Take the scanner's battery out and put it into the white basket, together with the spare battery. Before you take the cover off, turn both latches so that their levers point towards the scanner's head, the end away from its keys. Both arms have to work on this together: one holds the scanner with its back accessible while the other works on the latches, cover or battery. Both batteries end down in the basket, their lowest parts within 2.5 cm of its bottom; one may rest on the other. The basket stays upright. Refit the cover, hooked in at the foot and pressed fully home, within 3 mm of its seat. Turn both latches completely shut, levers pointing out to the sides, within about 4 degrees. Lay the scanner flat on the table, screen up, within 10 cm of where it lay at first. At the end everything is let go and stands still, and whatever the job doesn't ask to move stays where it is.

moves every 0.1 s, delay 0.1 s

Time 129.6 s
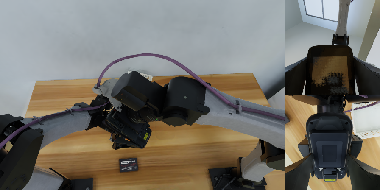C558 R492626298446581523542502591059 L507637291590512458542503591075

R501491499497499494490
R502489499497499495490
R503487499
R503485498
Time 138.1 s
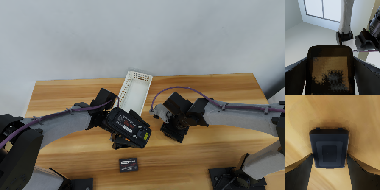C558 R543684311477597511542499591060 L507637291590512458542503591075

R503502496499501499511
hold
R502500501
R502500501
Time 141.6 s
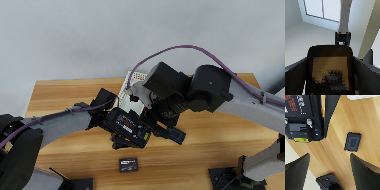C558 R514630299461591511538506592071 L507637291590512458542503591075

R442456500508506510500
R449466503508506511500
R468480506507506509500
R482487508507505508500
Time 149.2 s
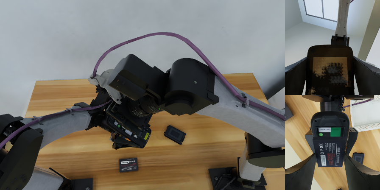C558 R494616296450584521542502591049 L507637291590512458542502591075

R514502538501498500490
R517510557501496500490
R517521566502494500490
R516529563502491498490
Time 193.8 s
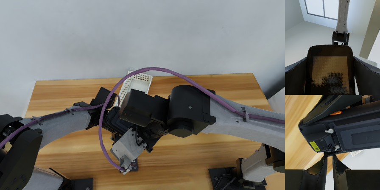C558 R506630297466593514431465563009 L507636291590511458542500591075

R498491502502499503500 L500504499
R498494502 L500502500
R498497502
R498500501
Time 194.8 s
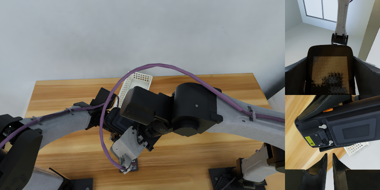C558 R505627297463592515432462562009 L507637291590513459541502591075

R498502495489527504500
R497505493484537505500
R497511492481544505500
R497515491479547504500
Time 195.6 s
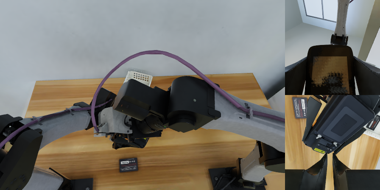C558 R503624293460590516492479597009 L507637291590513459541502591075

R496512492478551506500
R496511493478551506500
R495511493477551506500
R495511493477551506500
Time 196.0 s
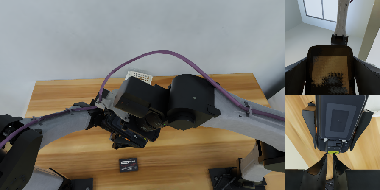C558 R502624290460590517539500592009 L507637291590513459541502591075

R495512494480546505500
R496514494482540504500
R498517497487528501500
R500517500491518499500
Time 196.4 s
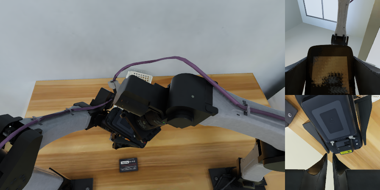C558 R500625288460590517571518568009 L507637291590512459541502591075

R501513501495511498500
R503512501496507497500
R504511501497505497500
R504511501497504497500
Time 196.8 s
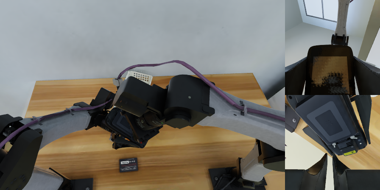C558 R499626287460590517577522560009 L507637291590512459541502591075

R504512501498503497500
R505512501498503496500
R504509501498502497500
R502504501
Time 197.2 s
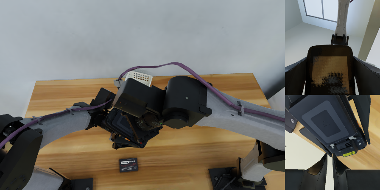C558 R499628288462591517578522558009 L507637291590512459541502591075

R502504500
R502503499
R501503498
R501502499
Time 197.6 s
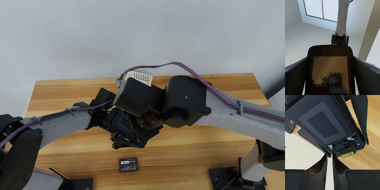C558 R500628288463591517579521557009 L507637291590512459541502591075

R500502499
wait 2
R499502500
R499504500
R498505501498500500500
R497505502
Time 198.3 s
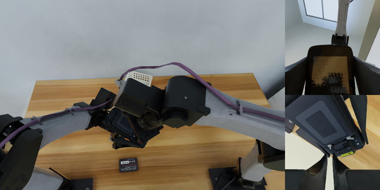C558 R500629288464592517580521557009 L507637291590512459541502591075

R496504502
R495505501
R495505501
R495505502
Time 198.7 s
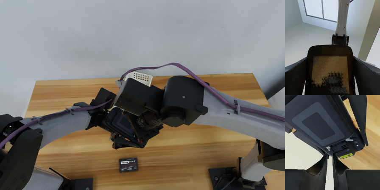C558 R500630288464592516580521556009 L507637291590512459541502591075

R495504501
R495504501
R495503501
R494504501
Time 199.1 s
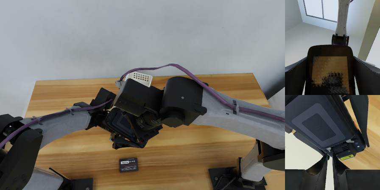C558 R500631288464592515580522556009 L507637291590512459541502591075

R495504501
R495504501
R496504501
R495503501
R497503500
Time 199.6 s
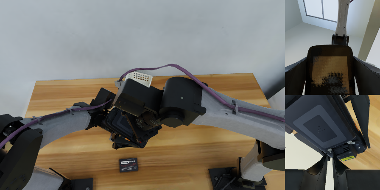C558 R499631288463592515580522556009 L507637291590512459541502591075

R498502500
R498501501
R498501501
R498501501
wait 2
R499501501500502500492
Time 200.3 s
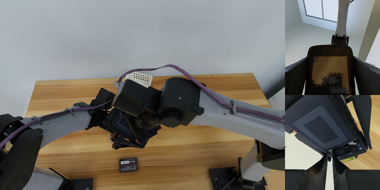C558 R499632288464592515579523556008 L507637291590512459541502591075

R499500501499504501492
R498500500496509502500
R499500500494515503500
R500499501492520504500
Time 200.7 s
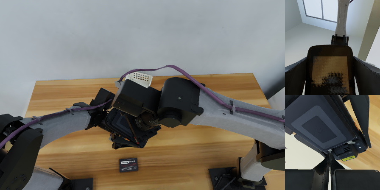C558 R499632288464592515582523553000 L506638291591513459541502591075

R501499502490524505500 L501498500
R503497503489527505500 L501497499
R504495502489529505500 L500497500
R504494502489529506500 L500497499
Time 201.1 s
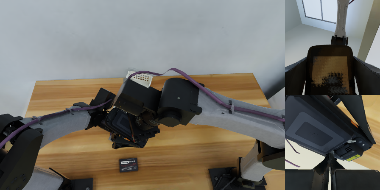C558 R498633288464592514590530533000 L507638292591514460540502592075

R504494502489530506500 L500496499
R504494502489530506500 L501496500
R504494502489530506500 L501497500
R504494502492522504500 L501497500
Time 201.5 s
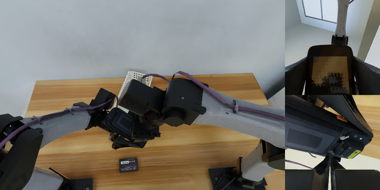C558 R498633288464592514593536505000 L506638291591513460540503591075

R504495501495514503500 L501498500
R504495501497508502500
R505496501498506501500
R505496501499505501500
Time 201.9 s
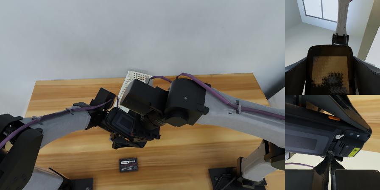C558 R498632288464592514592537491000 L506637291591512459541502591075

R504496501499504501500
R504496501
R504497501
R504497501
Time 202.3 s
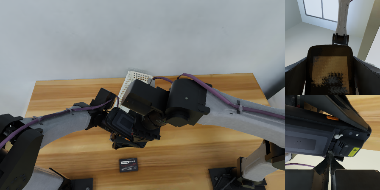C558 R498632288464592514592538487000 L507637291590512459541503591075

R503497501
R503497501
R503497501
R502497501
R502497501
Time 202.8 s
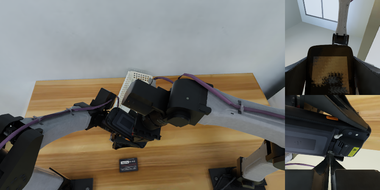C558 R498632288464592514591538487000 L507637291590512459541503591075

R502498501
R501499501
R501499500
R501499500501499500514
R501499500501499500509
R500500500501499500506
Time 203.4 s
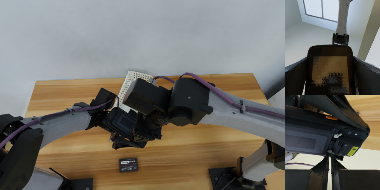C558 R499631288464592514592538487007 L507637291590512459541503591075

R497500501
R497500499
R498500499
R498500499
R501493497
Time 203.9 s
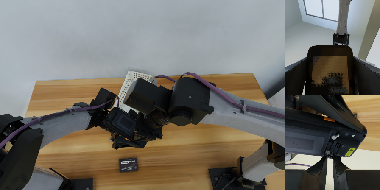C558 R499631289464592515592538488008 L507637291590512459541502591075

R503486496
R504484496
R503480496
R500482497
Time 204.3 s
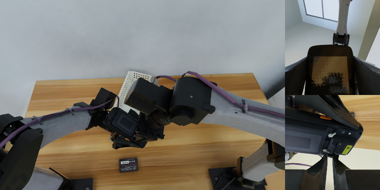C558 R501631288466593515593536488008 L507637291590512459541502591075

R499484498500500503500
R498487498
R498488498
R498489498
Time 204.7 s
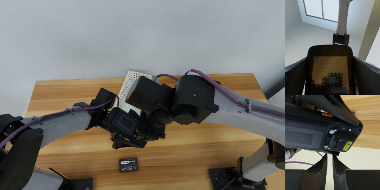C558 R501629288465593515592536488008 L507637291590512459541502591075

R498489498
R498492498
R499496498
R500499498
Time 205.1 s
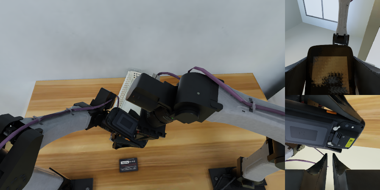C558 R501627288464592515592538488008 L507637291590512459541502591075

hold
R500499499502494499500
R500499499504488498500
R499501500509477497500
R499506500513467494500
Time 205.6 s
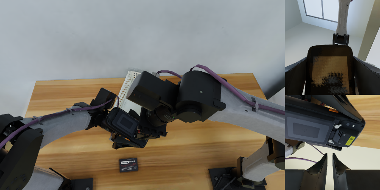C558 R501625288463591516592539494008 L507637291590512459541502591075

R499510500515460491500
R499513500517457490500
R498517499515460490500
R498518498513464491500
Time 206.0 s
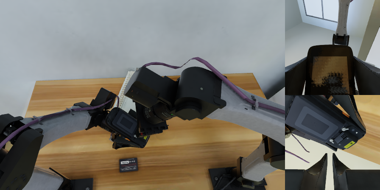C558 R501624289461590516589534530008 L507637291590512459541502591075

R496518499509475493500
R495519500505484494500
R494516500503490496500
R494515499501494496500
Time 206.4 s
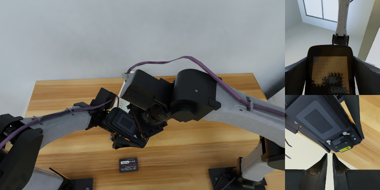C558 R502625289461591516581526552008 L507637291590512459541502591075

R495514498500495497500
R495514498500496497500
R495514498500497497500
R495514498499497497500
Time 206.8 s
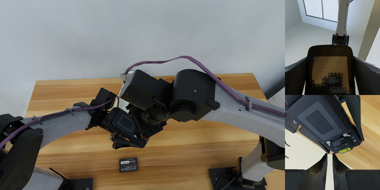C558 R501626289460590516580525554008 L507637291590512459541502591075

R497514498499498496500
R498511498499498497500
R499506498
R500503498
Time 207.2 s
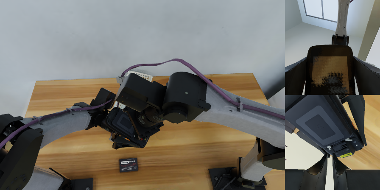C558 R500628289462591515579523556008 L507637291590512459541502591075

R501503499
R501502499
R501502500
hold
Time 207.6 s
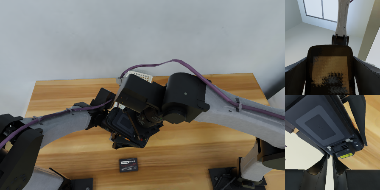C558 R500629289463592515579523556008 L507637291590512459541502591075

hold
R500501500
R499502500
R499503500
R498504500
R499504500
R498504500
R499504500
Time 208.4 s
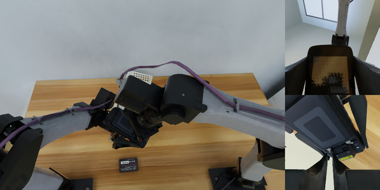C558 R500630289463592515579523556008 L507637291590512459541502591075

R498504501
R499504500
R499503500
R498503500
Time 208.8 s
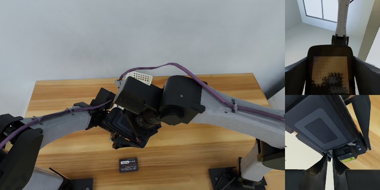C558 R499631289462592514579524557008 L507638291590513459541502591075

R498503500
R498502500
R498502501
R498502501
R498502501
R498502501
R499501501
R499501502
R499500502
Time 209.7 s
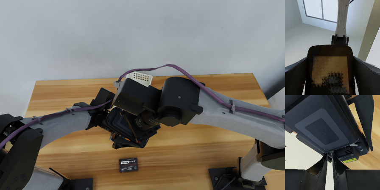C558 R499632288463592513579524557008 L507638291590513459541502591075

R500500502
R500499502
R500500502
R500499502
R500499502
R500500502500503500492
R500500503499505500492
R499499501496510502500
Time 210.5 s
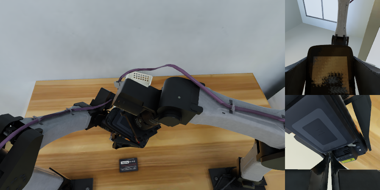C558 R499632289464592514579523556002 L507637291590513459541502591075

R499499501494515503500
R500499501492520504500
R500499500490523505499
R500499499489524505499
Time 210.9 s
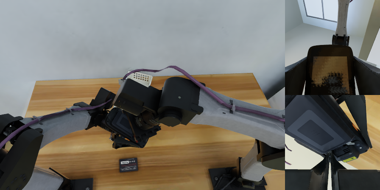C558 R499632289464592515586526545002 L507637291590512459541500591075

R500499499488525505499
R500499499488524505499
R501499499489524505499
R501499499489523505499
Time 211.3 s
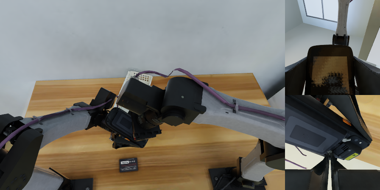C558 R498632289464592515592532521002 L507637291590512459541501591075

R501499499489523505499
R501499499489522505499
R501499499489522505499
R501499499491516504499
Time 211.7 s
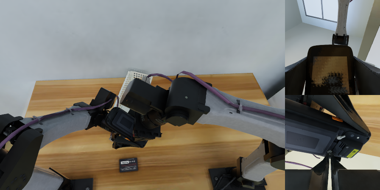C558 R498632289464592516593537498002 L507637292590512459541502591075

R502499498494510503499
R502499498496506502499
R502500499497503502499
R502500499497502501499
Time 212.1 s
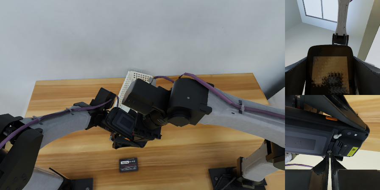C558 R498632289464592516592538487002 L507637292590512459541502591075

R502500498
R502499498
R502499498
R501500498
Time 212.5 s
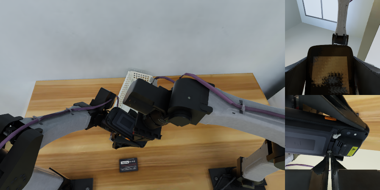C558 R498632289464592515591538485002 L507637292590512459541503591075

R501500498
R501500499
R501500499
hold
R501500499500499500514
R501500499500499500508
R501499500500499500505
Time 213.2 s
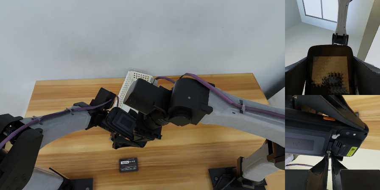C558 R499632288464592514591538484007 L507637292590512459541503591075

R499497501
R499497501
R500497501
R499497501
R502490500
R505484499
R505481499
